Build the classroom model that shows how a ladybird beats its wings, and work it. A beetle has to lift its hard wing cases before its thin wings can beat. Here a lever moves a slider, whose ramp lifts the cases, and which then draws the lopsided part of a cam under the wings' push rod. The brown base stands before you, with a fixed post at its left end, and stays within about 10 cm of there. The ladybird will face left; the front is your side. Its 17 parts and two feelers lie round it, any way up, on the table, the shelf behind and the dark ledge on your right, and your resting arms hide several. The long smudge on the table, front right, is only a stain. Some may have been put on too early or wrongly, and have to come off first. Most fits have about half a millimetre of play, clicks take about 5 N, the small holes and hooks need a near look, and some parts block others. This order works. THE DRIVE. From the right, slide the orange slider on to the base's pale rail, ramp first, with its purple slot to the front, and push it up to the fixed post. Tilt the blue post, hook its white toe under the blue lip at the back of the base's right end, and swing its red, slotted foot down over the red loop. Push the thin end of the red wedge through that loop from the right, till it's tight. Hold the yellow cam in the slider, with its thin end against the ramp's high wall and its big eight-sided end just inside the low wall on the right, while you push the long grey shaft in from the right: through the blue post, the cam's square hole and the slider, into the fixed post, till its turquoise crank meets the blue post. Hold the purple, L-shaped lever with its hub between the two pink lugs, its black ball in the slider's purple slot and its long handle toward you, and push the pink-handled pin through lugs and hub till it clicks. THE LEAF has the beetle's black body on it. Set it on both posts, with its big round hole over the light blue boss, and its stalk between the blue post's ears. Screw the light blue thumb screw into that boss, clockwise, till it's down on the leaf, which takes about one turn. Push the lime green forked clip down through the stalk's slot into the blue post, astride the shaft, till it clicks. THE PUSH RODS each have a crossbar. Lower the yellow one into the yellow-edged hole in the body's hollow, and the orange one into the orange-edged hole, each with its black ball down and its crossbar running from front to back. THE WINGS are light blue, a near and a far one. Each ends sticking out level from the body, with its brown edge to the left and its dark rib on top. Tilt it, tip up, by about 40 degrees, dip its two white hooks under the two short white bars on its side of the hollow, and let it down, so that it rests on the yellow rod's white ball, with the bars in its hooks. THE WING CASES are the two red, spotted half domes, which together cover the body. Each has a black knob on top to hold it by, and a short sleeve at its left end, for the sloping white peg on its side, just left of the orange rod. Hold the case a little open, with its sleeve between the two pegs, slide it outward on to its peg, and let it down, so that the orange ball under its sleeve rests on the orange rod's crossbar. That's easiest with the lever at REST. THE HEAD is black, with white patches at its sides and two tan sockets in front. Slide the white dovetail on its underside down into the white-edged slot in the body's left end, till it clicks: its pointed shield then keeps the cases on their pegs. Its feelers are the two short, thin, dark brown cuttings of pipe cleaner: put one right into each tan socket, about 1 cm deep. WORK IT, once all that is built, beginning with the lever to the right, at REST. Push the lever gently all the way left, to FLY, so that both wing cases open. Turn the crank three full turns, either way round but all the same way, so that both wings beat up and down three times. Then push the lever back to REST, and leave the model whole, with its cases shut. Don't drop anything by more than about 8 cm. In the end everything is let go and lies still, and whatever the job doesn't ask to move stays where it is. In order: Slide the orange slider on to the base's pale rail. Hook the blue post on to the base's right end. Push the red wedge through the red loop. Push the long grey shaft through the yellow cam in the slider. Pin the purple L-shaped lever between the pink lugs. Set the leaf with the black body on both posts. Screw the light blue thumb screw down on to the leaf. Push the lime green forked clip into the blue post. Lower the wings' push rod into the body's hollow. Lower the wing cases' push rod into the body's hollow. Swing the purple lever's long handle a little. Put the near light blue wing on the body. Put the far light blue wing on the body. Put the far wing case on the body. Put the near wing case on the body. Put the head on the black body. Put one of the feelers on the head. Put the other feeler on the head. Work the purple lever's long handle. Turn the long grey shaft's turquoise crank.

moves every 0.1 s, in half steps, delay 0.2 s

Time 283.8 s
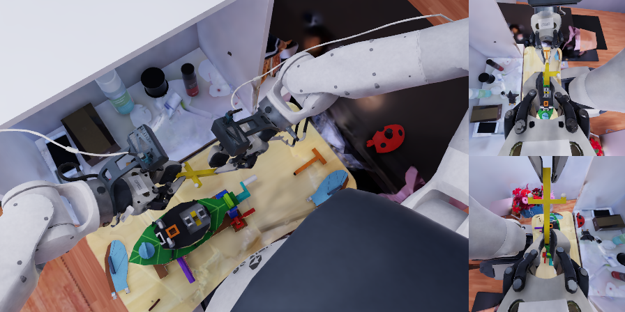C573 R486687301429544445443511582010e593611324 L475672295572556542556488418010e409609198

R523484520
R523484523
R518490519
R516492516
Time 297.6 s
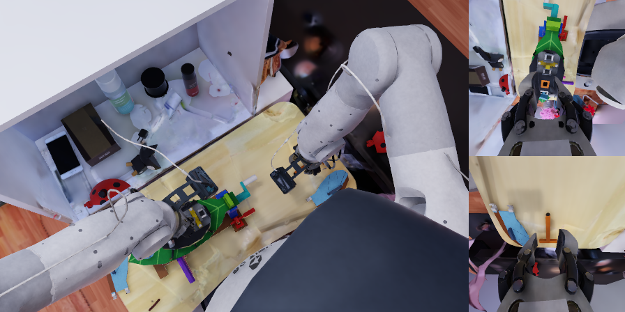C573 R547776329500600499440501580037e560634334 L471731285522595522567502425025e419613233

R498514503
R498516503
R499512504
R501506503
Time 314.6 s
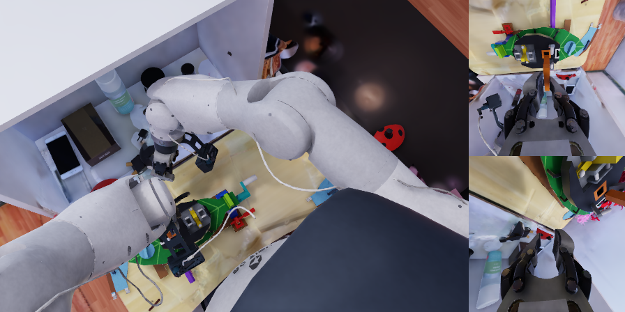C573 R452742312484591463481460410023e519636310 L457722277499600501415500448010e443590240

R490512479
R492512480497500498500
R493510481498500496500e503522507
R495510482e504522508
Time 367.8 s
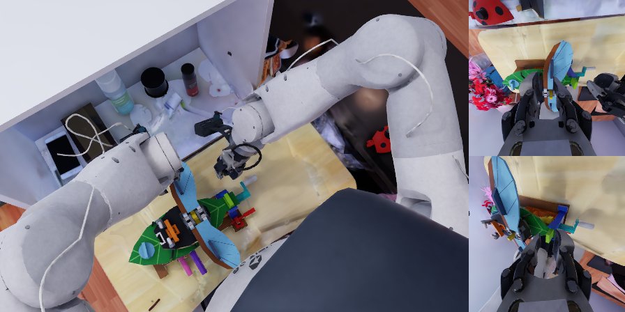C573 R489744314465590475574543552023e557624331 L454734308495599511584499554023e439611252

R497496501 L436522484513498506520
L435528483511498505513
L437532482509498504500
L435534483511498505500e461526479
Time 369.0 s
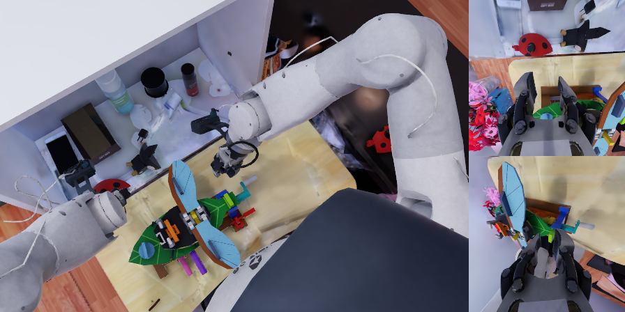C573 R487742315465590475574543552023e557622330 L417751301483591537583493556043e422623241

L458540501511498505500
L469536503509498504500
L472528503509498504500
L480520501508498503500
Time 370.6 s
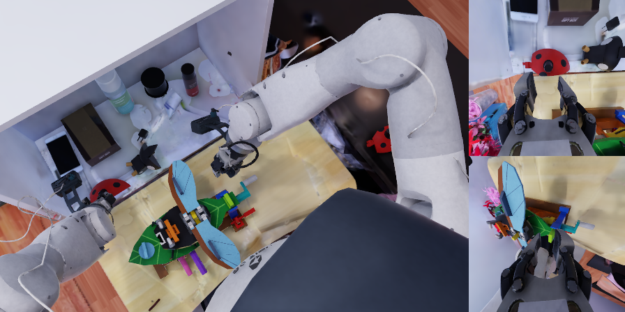C573 R487742315465590475574543552023e557622330 L403767303477585547582491557043e420641241

L502498504
L502498504
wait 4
L496512509500502500500
L493524517
L493524510501502498500
L497520505
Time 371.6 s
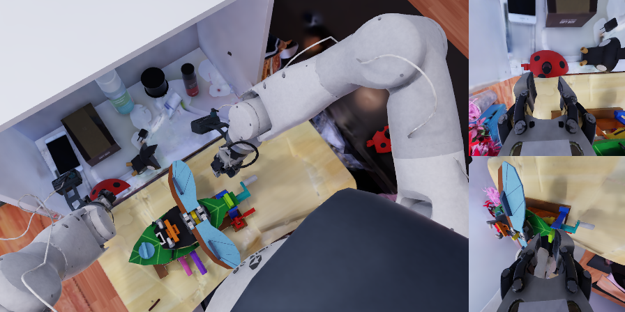C573 R487742315465590475574543552023e557622330 L403768305477585548582490556043e420642241

L494520506
L497520508
L498516506
L498512503
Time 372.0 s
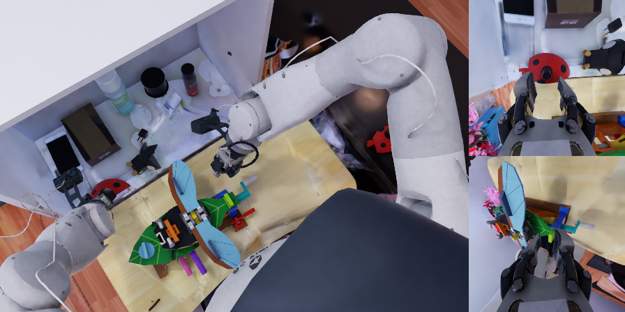C573 R487742315465590475574543552023e557622330 L402772307478585549583489555043e422647242

L498514503
L498516503
L498514503
L497508501
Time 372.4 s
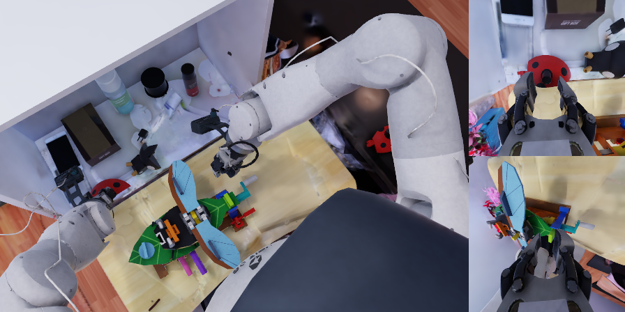C573 R487742315465590475574543552023e557622330 L401774309478585549583489555043e423649243

L500504500
L501504498500500500460
L502504497500500500460
L499504497500500500469
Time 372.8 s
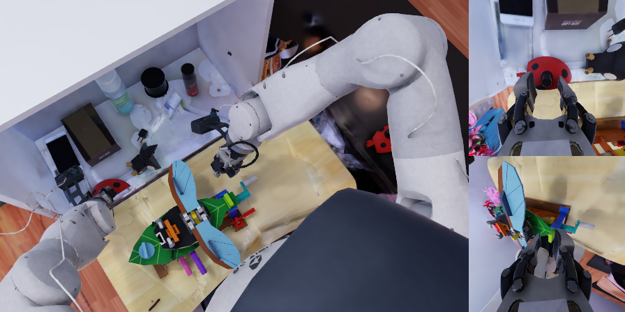C573 R487742315465590475574543552023e557622330 L401775309478585549583489555037e423651243

L501504496498500499483
L501502496498500499483
L501502496500500500483
L502502497
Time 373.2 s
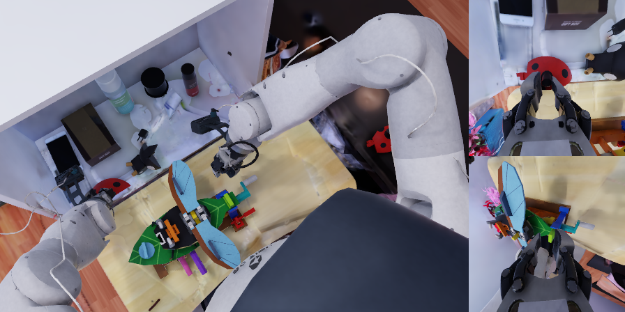C573 R487742315465590475574543552023e557622330 L401775309478584549583489555018e423651243

L502502497
L499502497
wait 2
L499484497
L499468497
L502434501498500499490
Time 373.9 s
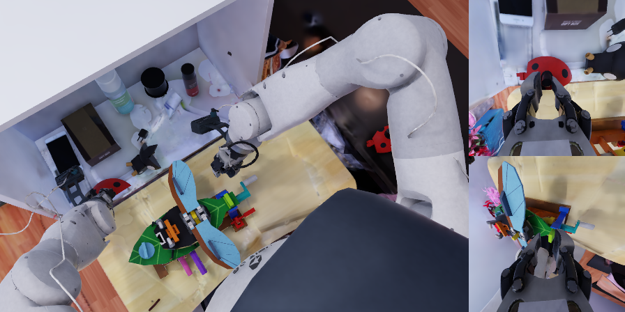C573 R487742315465590475574543552023e557622330 L401775309479585549583489555018e423650243

L504410505501500496490
L524396499501498491490
L543394490499498487490
L561396488499500487490
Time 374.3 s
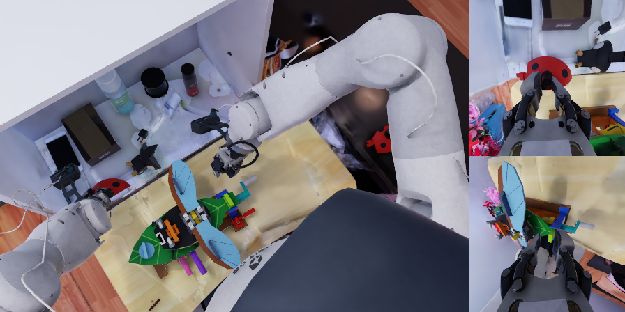C573 R487742315465590475574543552023e557622330 L404764307482586547582487556018e420638241

L565398488501498488490
L574404482501498488490
L575406481499500490490
L580412481499500490490
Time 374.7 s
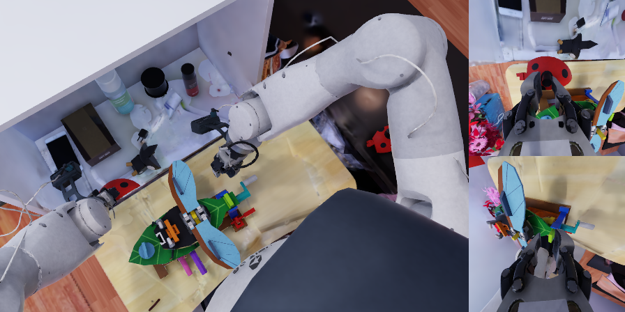C573 R487742315465590475574543552023e557622330 L416745302489589544579481558018e418620235

L580414481502500489490e500440454
L585418477502500489490e499448451
L588420477501498488490
L580436481499500490490
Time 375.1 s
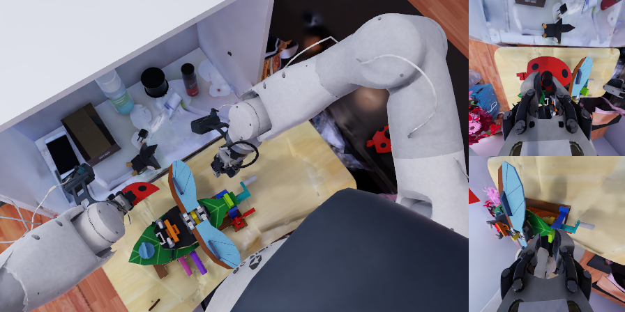C573 R487742315465590475574543552023e557622330 L433730296496590543577475559018e418607227

L565450486501500491490
L558458486501500491490
L536470493
L538486494502500494490
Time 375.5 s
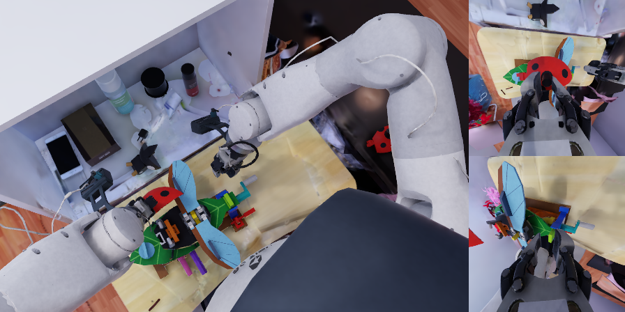C573 R487742315465590475574543552023e557622330 L448719290504591541574470560018e419600221

L543496490499498490490
L545498487498498489490
L536498493499498490490
L523498498502500494490
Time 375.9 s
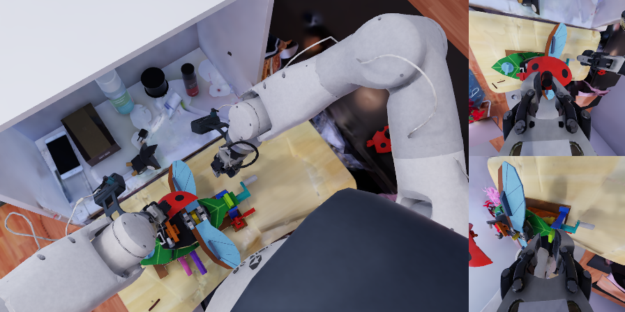C573 R487742315465590475574543552023e557622330 L457717287509591540572466561018e419600220

L508508503
L499514504
L498516503
L497514505
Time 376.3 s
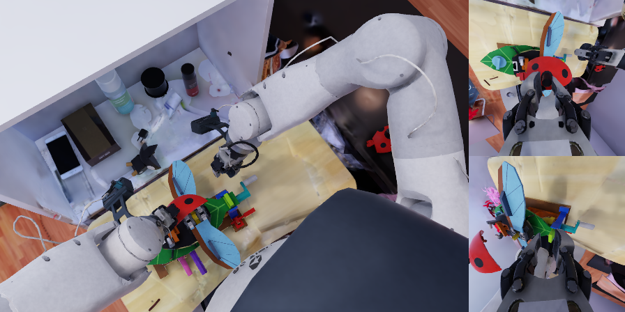C573 R487742315465590475574543552023e557622330 L462718286513591540570463561018e418601221

L497512505
L496512507
L496514507500500500490
L496510507
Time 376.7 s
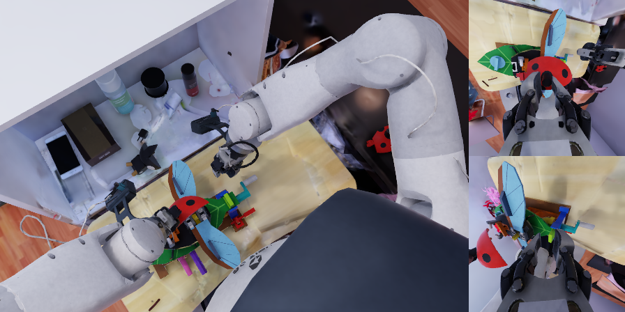C573 R487742315465590475574543552023e557622330 L462721286513591540570463561018e418603223

L494504506
L496498507
L496498507
L496498507
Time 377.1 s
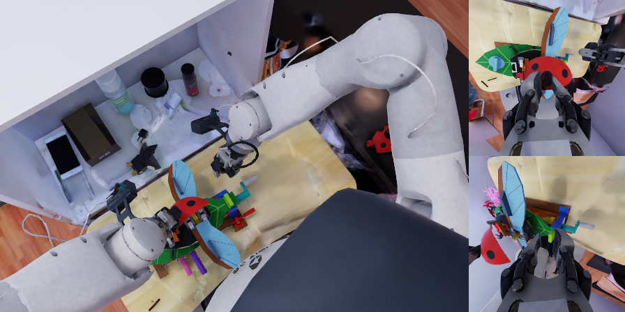C573 R487742315465590475574543552023e557622330 L462723286514591539570463561018e417604224

L496498507
L497498505
L498498503
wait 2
L499508502
L499518502
L499518497501498498490
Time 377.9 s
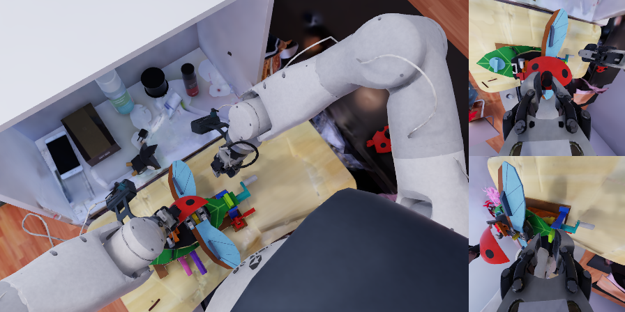C573 R487742315465590475574543552023e557622330 L462723286513591540570463561018e417605224

L499514497
L498514499
L495512504
L494508506
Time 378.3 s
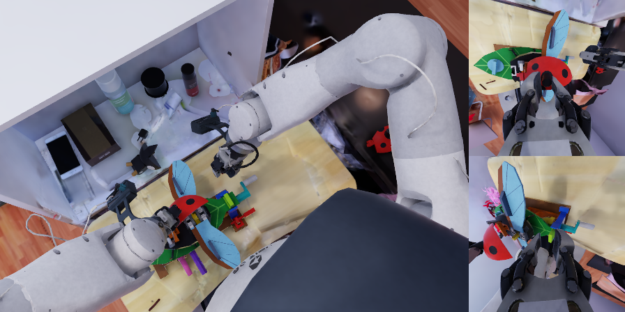C573 R487742315465590475574543552023e557622330 L461725287513590541569462561018e417606226

L494506508
L493506510
L496504507
hold
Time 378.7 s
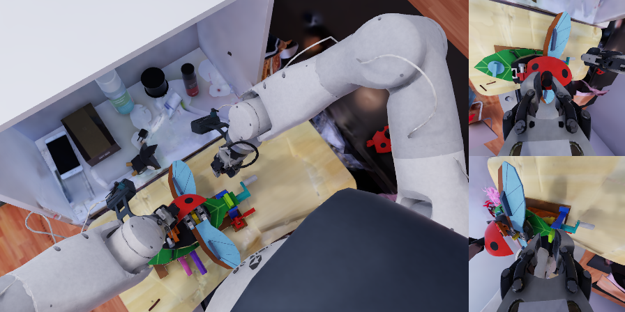C573 R487742315465590475574543552023e557622330 L460727288513591540569463562018e417607227

hold
hold
L499502504
L496504509
L495504511
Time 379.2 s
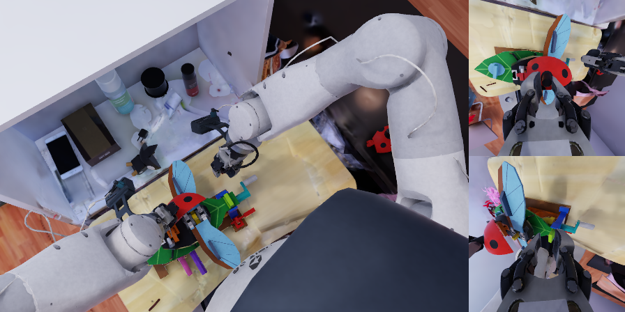C573 R487742315465590475574543552023e557622330 L460727289513590541569462562018e417608227

L495504511
L504506508492506512490
L513508506486510522490
L514508507485512526490
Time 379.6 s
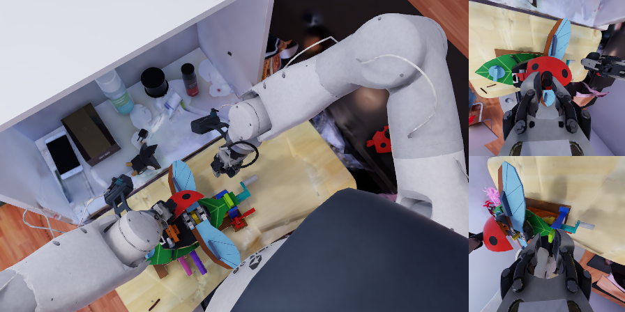C573 R487742315465590475574543552023e557622330 L459728291512591539570464562018e418608229

L511508505487510523490
L509506504491508518490
L508506503490508515490
L508508503490508515490
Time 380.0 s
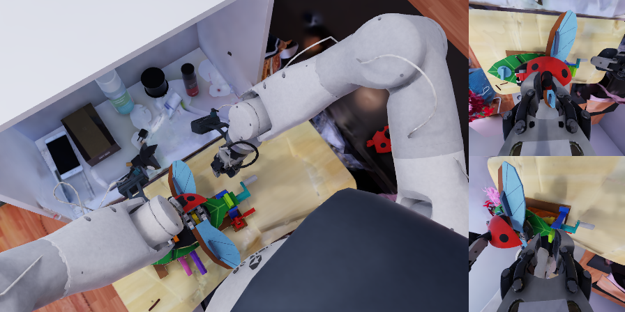C573 R487742315465590475574543552023e557622330 L461731291500596529578482559018e426607239

L508510503492508516490
L506506502494506513490
L502502501497502505490
hold
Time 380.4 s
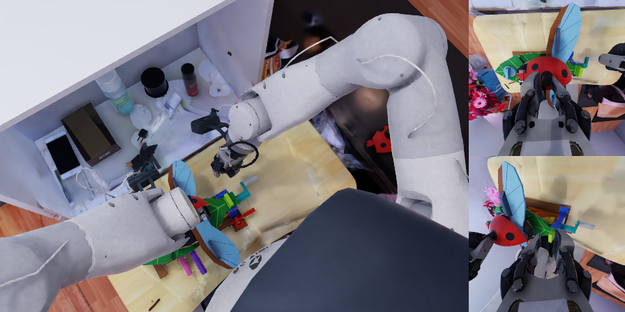C573 R487742315465590475574543552023e557622330 L462732291491597523583494556018e432607245

hold
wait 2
L500500500500500500516
L500500500500500500516
L500500500500500500513
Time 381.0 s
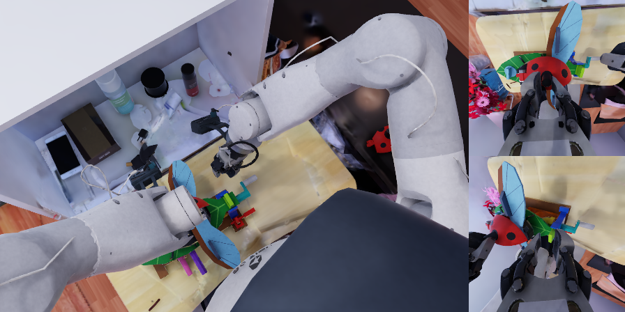C573 R487742315465590475574543552023e557622330 L463733291490597522583496555019e433607246

hold
hold
hold
hold
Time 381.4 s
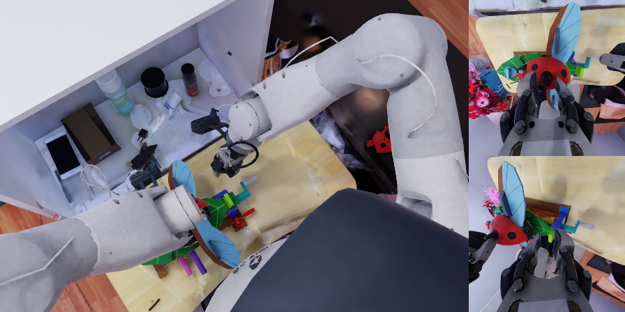C573 R487742315465590475574543552023e557622330 L463733291490597523583496556032e433607245

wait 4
R522504503502492501500 L502482497
R543510507503486502500 L504464491
R564512512502482501500 L504452491505504503500
R570512513502478501500 L505452489508506506500
R565510517503480499500 L506460487509506504500
R565510517503482499500 L502476487513510506500
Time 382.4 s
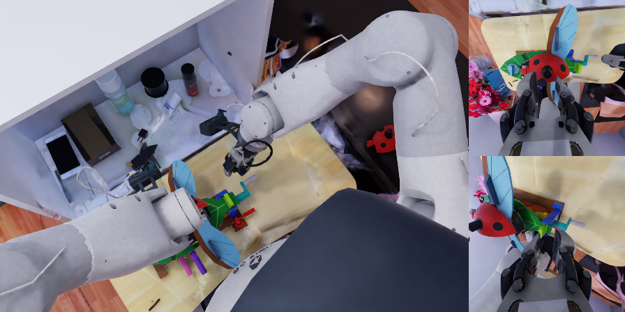C573 R496744316467590473566543562023e561622331 L463726290489596524584496554032e433602242

R569508520502480501500 L498488484515514510500
R573510520502482501500 L497496479515516510500
R573508525502484501500 L497502476515516510500
R573508525502484501500 L496508471515514510500
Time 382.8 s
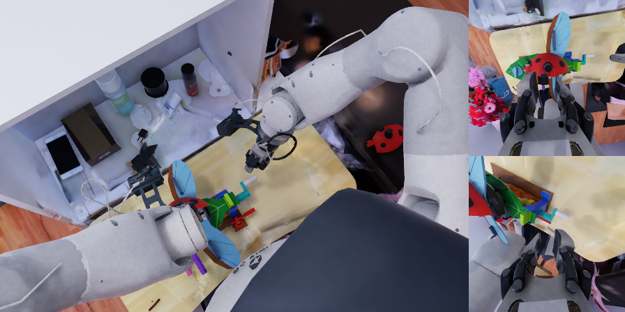C573 R509746319471591470555542572023e566620331 L463721287486593535588496547032e433599239

R572508526503484499500 L495512468513514509500
R570508528503484499500 L496520463513514509500
R569506530502486501500 L493524464513514509500
R571506531502486501500 L495528458512514511500
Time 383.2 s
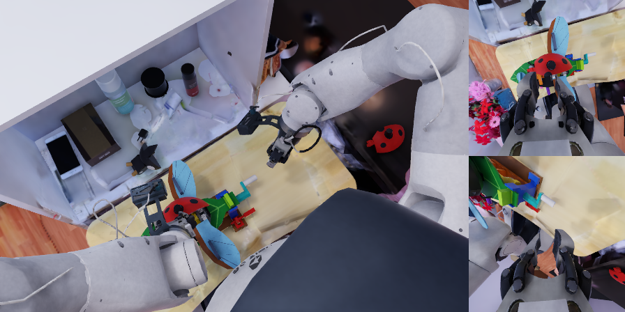C573 R524748324474591468544541580023e572620331 L462722284483586549593497537032e432601240

R571508531503486499520 L490530457512514511500
R569508530504486501520 L492534454511516509500
R569508530503486502513 L490534454512514511500
R569506530502488501500 L488536453512514511500
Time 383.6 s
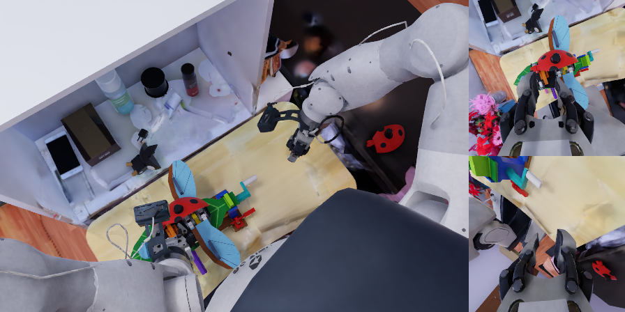C573 R538749329478591466534540585035e578620331 L461726278483578561597501526032e431609245

R568506531502488501500 L489540452511514509500
R568508531503486502500 L485540454512514511500
R570508532503486502500 L485540454512514511500e467594488
R570508532502488501500 L485540454511514512500e458596469
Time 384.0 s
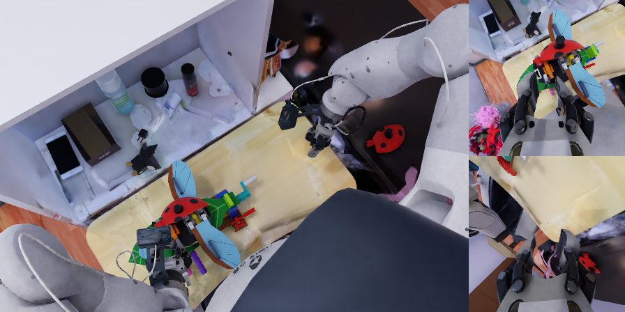C573 R552750334481592465523539589043e584621331 L459731271485568572599505516032e429623249

R567508533503488499500 L482538454512510511500
R568508531503486499500 L486538457514512512500
R569508530502486501500e542520495 L481538456514510512500e429578390
R570510532503488502500e545522494 L478536457512508511500
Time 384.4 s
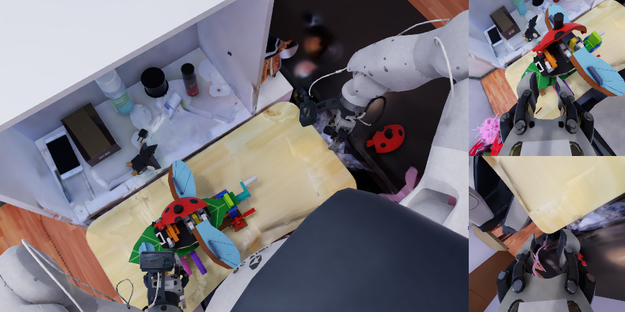C573 R565752340484592464513538592043e590623330 L458737264490558581599512504032e421641242

R565510532503488502500 L482530462511508509500
R567508533503486502500 L486526467511510509500e480538436
R568510531502486501500 L486526467510508507500
R568512531502486501500 L487518479505502503500
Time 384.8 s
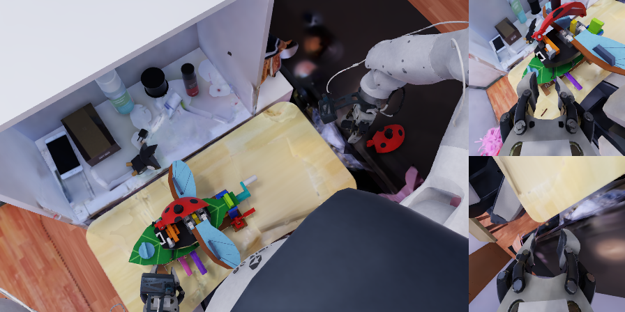C573 R579754345487592464502536593043e598627329 L456743257493549587598518498032e412653225

R565512532503484502500 L496508492
R565512532503484502500e510524499 Le488498468
R563514532503484502500e497524505 Le486496459
R573514532503480499500 L493502500
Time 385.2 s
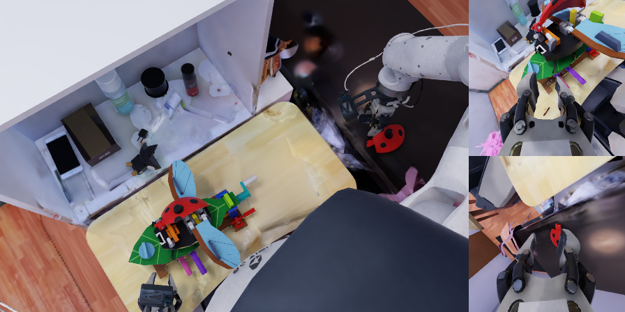C573 R593756351491593464489535593043e604633328 L455745253495546589598520495032e410657219

R571516531503482499500
R562518530503484499500e481530511
R551518524502486501500e464526517 Le488496461
R550514519502486497500 Le487496455
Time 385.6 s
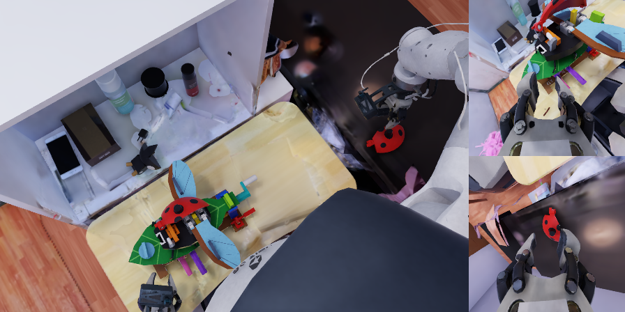C573 R605759358494594465475533591043e605639329 L454745253494546589598521496032e409657215

R544512513502490497500 L491500499
R528508512501492498500
R517514504e473518511
R507516500e469516510
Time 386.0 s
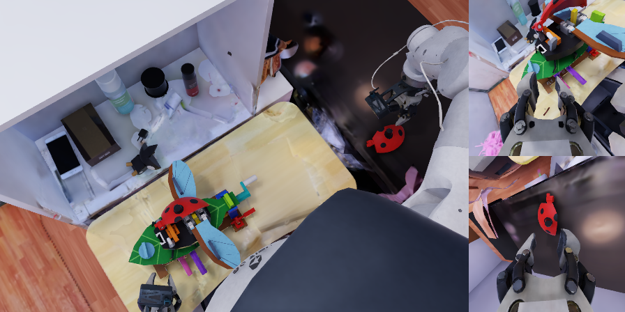C573 R613761361497594466467531589043e600644331 L454746253494546589598520497032e408657210

R512514493 Le493498471
R511514495 Le493498471
R505514496
R504514498
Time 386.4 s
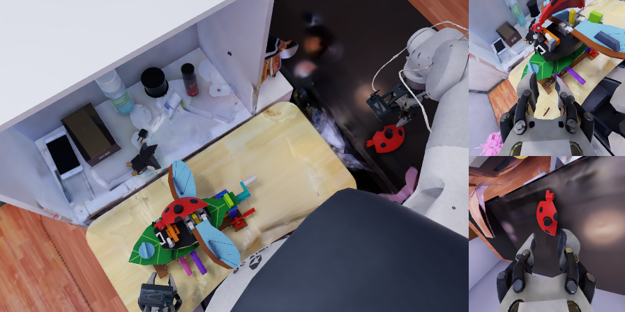C573 R615764361498594466466531589043e597646332 L454745253494546589598520496032e407656208

R504512498e481512507
R503508499e481508507
R507502500
R506500502
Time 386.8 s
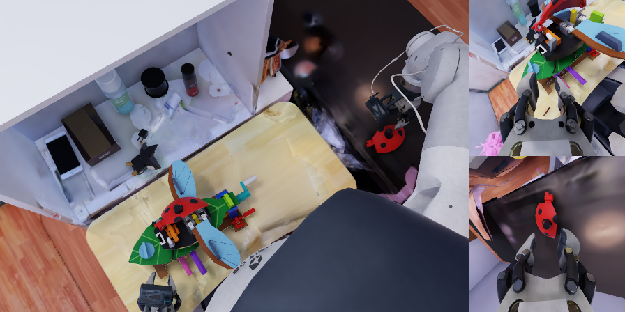C573 R614766360497594466466531589043e595648333 L454745253494546589598520496032e407656207

hold
hold
hold
R501514496
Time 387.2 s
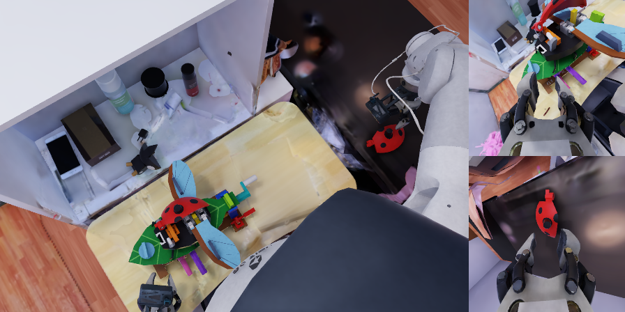C573 R615767360498594466466531589043e594649333 L454745253494546589598521496032e407656207

R499528490
R499524490
R500520493
R499520494
R500520493e483518503
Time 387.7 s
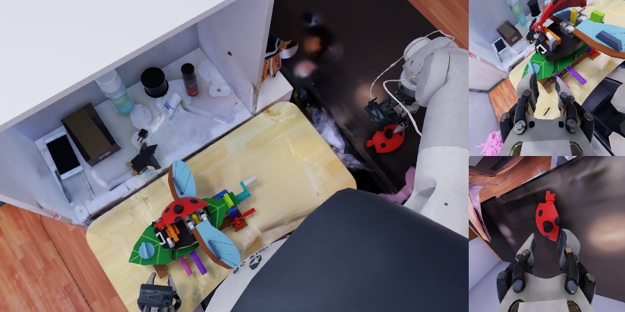C573 R615770359498594466466532589043e594652333 L454745253494546589598521496032e407656207

R499516494e482518502
R504510493
R503512495
R501514496
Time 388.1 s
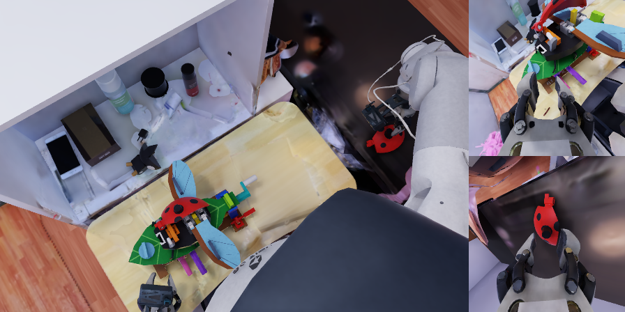C573 R615774358498594466466531589043e591655333 L454745253494546589598521496032e407656207

R499514497
R500508500
hold
R499500502500502500460
